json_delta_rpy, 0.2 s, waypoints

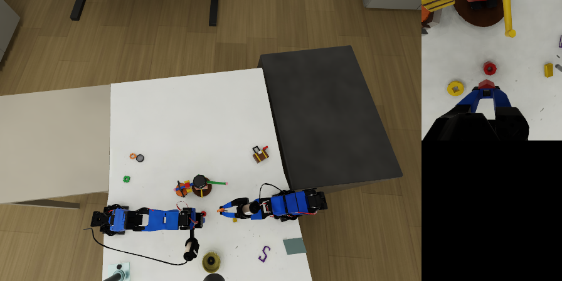R -10 -79 94, -1 93 -37, 100 0 -3, 9. L -25 3 49, -2 -22 -98, -10 -97 22, 17. Camera -25 -43 894, 33 -1 -94, -8 -100 -1

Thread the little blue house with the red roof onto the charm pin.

{"right": {"position": {"x": 2.6, "y": -9.7, "z": -1.7}, "rotation": {"roll": -2.5, "pitch": 0.0, "yaw": 0.0}, "grip": 0.00}, "left": {"position": {"x": 9.3, "y": -4.0, "z": -6.4}, "rotation": {"roll": 0.3, "pitch": 0.0, "yaw": 0.9}, "grip": 0.03}}
